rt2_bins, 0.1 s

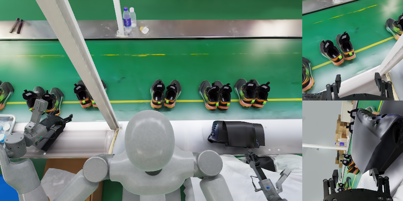R 75 -528 197, 97 20 -13, -9 -22 -97, 70. L 259 438 362, 76 -29 -58, -36 -93 -1, 70. Camera -106 14 1185, 47 -2 -88, -2 -100 1

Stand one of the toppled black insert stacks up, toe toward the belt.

0 129 126 126 136 133 123 0 128 128 128 128 128 128 0
